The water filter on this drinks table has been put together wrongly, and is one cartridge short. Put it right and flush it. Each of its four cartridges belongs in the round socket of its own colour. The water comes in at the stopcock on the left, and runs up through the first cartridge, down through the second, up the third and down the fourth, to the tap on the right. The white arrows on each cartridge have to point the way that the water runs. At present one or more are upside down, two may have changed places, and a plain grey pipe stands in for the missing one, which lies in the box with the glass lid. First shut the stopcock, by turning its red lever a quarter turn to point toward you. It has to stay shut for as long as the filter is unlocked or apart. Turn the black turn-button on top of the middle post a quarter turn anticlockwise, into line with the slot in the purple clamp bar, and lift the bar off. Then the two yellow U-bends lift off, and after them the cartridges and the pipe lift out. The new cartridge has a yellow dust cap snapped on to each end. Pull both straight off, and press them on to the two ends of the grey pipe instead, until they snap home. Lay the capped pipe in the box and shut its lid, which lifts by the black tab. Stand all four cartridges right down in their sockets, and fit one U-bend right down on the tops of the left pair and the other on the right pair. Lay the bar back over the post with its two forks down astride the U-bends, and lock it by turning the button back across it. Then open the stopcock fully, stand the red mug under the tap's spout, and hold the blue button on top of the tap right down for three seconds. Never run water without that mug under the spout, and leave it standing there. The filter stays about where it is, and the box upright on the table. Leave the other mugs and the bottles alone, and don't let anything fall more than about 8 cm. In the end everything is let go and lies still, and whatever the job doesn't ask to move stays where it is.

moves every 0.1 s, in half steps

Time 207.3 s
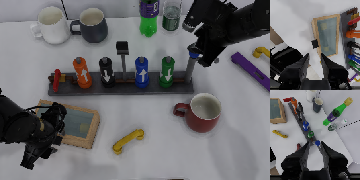C558 R535622360461582542545477586033 L452654312509598519541479589034

R548542520492508503500 L520504503507522496500
R555544521492508503500 L523506503508524497500
R567550524492510503500 L525508503510530496500
R551542520494508503500 L520506503508522497500
R550542518493508504500 L518506501508522497500
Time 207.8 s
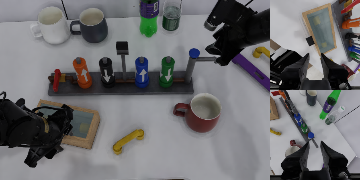C558 R546628364462582542552481583033 L456655313515596522554473580034

R557544520493508504500 L521506501508524497500
R565550522492510506500 L525508503510530496500
R550542515493506504500 L520506503508522497500
R550542515494506506500 L521506501508522497500
R557546517494508506500 L521504501510524499500
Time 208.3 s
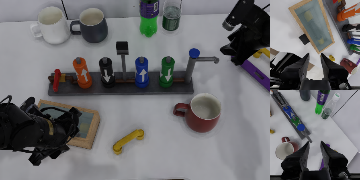C558 R558635368462582543558485580033 L460656313520595525565469569034

R567552521494510506500 L525506503511528497500
R550542515496508504500 L518504501508522497500
R550540515497508506500 L520504503511522497500
R557542517497510506500 L521504501511524497500
R565550520496510507500 L527506501514528497500
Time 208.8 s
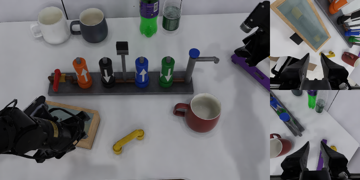C558 R570642371463581545564488576033 L464657314525593527575463555034

R552540515497508506500 L520504503510522499500
R551536517500508506500 L520504503510522499500
R558536521500510506500 L521502501513524499500
R567542524501510507500 L527502501514526497500
R552534518500508506500 L518502501511520497500
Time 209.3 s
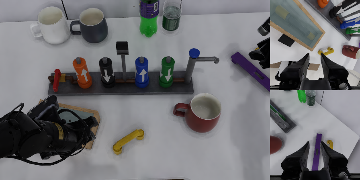C558 R583650374464580548570490570033 L469657314531591529583459539034

R551536517501508504500 L518500501513520499500
R558538518503510506500 L520500500514522500500
R567544521503510506500 L523500500517528500500
R551534517501508504500 L516502501513522499500
R551534517503508506500 L517502503516526501500
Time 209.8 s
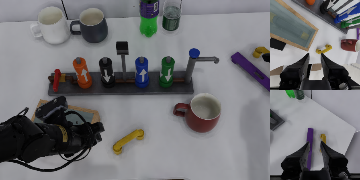C558 R595657378466578552576491564033 L472658314536588531587457523034

R555536518503510506500 L523502503518528501500
R544532515503506506500 L520500503517524500500
R542532511503506506500 L520500503521530501500
R540528511503506506500 L521502504524536504500
R524520510 L523506503528540506500
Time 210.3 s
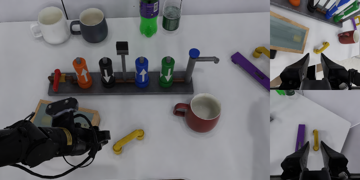C558 R605662380467576556580491559033 L477658314541585534590457499034

R511514506 L524506504530540507500
R500508503 L523506503530540507500
R496506501 L523504503531540508500
R496508501 L523506503533540510500
R496508501 L521506504534540511500
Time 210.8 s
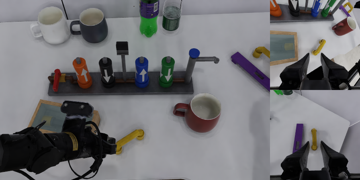C558 R606663381467576557581491558033 L481660314546581537588466466034

R496506501 L520506506534538514500
R494502500 L518504507533536513500
R496500499 L517504506534534514500
R496500499 L517506506534534511500
L516506504535534513500
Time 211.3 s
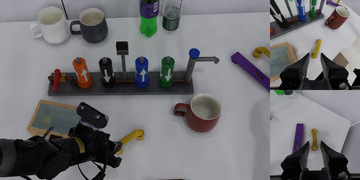C558 R606663381467576556580492559033 L485662314549577541578483439034

L516504504534532514500
L511500506525524511500
L510502507525522511500
L511502506527524510500
L511502506530526513500
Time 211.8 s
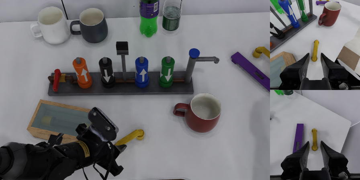C558 R606663381466576556580492559033 L488663314551574544566499425034

L511502506530524513500
L509500506524520510500
L504500504518514507500
L501498504513508504500
L500498503507504501500
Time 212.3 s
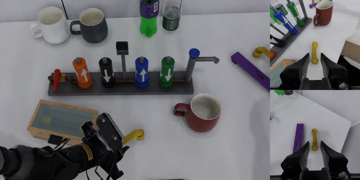C558 R606663381466576556580492559033 L490664314552571547554515417034

L497498503
L497498503
L497498503
L499498504
hold
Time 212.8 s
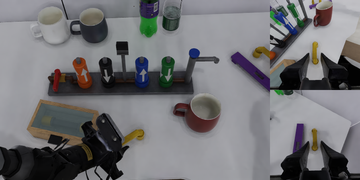C558 R606663381466576556580492559033 L490664314552570548554516418034

hold
hold
R492512511 L506510511
R483522523 L514518520501498499500
R485528527 L523522525
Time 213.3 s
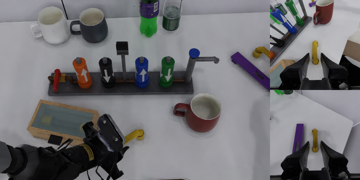C558 R604666382465576556580493559033 L490667315551571548554517418034

R485528530 L528516528
R489526528 L528514525
R493524527 L527514524
R496514518 L520506517
R500506511 L514500511
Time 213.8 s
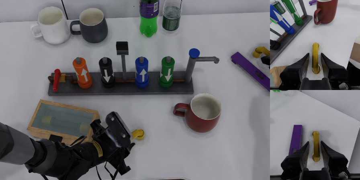C558 R601671386465576555580494559033 L494671319551571549555517418034

R504498507 L510494510
R504498507 L509494508
R504498507 L509494508
R504498504 L509494506
R504498504500500497473 L506494506501500499472
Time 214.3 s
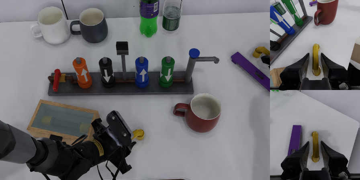C558 R602671386466576556580493559027 L494671320552570549555517418027

R501498501500500497473 L503496503501500499472
R501498501500500500487 L501498501500500500486
R499502499500498500491 L501498501500500500491
R499500499500498500491 L501498501500500500491
R500500500500500500491 L500500500500500500491
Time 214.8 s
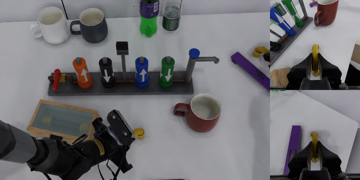C558 R602671387467576556580492559016 L495670320552570549555516418016

R499490499 L501490499
R500478497 L500478497
R500470497 L500470497
R499460499 L501464499
R499452501 L503462497
R499448501 L503460497
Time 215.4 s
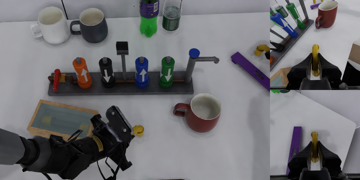C558 R602667387467576555580492559016 L495665320552570549555517418016

R499460501 L503470497
R497472500 L503482494
R497482500 L503490494
R497484500 L503492494
R497484500 L504492496
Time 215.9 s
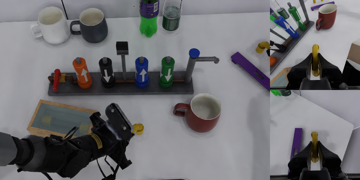C558 R602665387467576556580492559016 L495663320552570549555517418016

R497484500 L504492496
R497486500 L503494497
R500492500 L503496497
hold
hold
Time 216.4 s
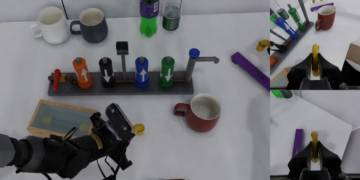C558 R602663387466576556580492559016 L495662320552570549555516418016

hold
hold
R475492500500492500490 L494492523499502507490
R448484499499484501490 L487482544497504514490
R424476497499476501490 L482476561496506518490
R411472496499472501490 L478474562493508518490
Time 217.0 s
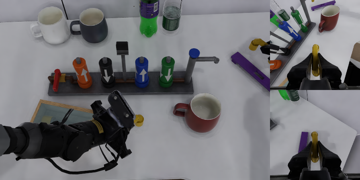C558 R594660387461576552575493566016 L494659327549574547551519416016

R415474495499474501490 L478478559493510518490
R415474495500474500490 L476478558492514514490
R418474495500474500490 L473478558489516511490
R415472495500474500490 L472478559489520509490
R439480496500480500490 L479488541489516506490
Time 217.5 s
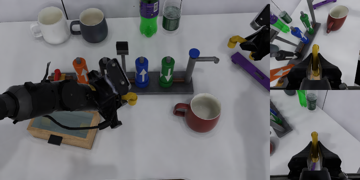C558 R576655386452576544561493579016 L490652340548579538541518411016

R438480495500482500490 L480494540489516503490
R432478495500480500490 L476496541487520501490
R421474495500476500490 L472490551487526499490
R436478496500480500490 L479494538490520499490
R436478493501482501490 L477492531490520496490
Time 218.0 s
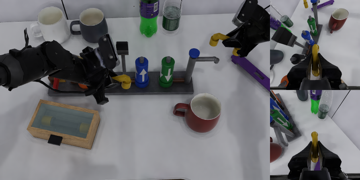C558 R563650385446576536549493587016 L486647350553580529529515405016

R432478492503480500490 L475490528489522494490
R422474493503478500490 L470484533490526493490
R438480495501482499490 L476490524491520494490
R435478492501482499490 L473484518494518492490
R432478489503480500490 L469478517496520490490
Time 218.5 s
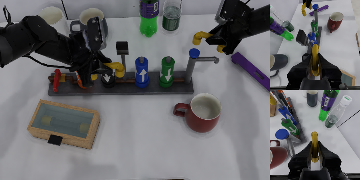C558 R549646383441575530536492593016 L481641357560578519516512402016

R424474489503478500490 L463468520497524489490
R438480492503482500490 L470478516497518492490
R436480487503484500490 L472482514499514493490
R432482483501482499490 L470486518500512492490
R424478480501480499490 L466482526501514490490
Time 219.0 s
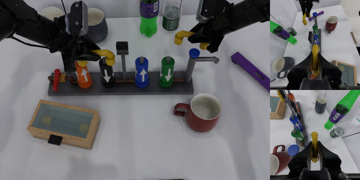C558 R535641381438575523523490597016 L475634362566573514505515401016

R439480485501484501490 L475488520500510492490
R441482478500484500490 L483502514500506494490
R438482472500484500490 L489514511499504496490
R435480469499482499490 L489518511497504494490
R445482473500486500490 L492518509497504494490
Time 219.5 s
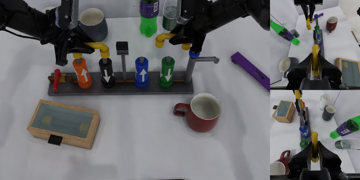C558 R522637376436575515511490599016 L472633366569571514501518402016

R455484472499488499490 L493514504
R466488472497490500490 L497512500
R470490473497492500490 L496510499494500497490
R472490475497492500490 L497512497494500497490
R476492479499494499490 L499510499
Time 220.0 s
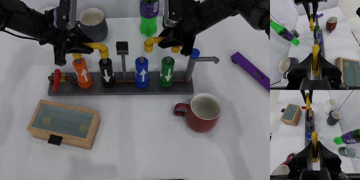C558 R515634370435576509504491600016 L471634366571570513500518402016

R482496482 L499506499
R484500484497496500490 L499504499
R486506486
R486512486497496500490
R486512486
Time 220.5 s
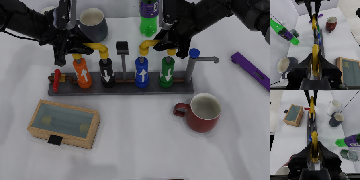C558 R512634368436576507501492600016 L471634366571570512501517401016

R489510489
R494506494
R496504499
R497504500
R497504500
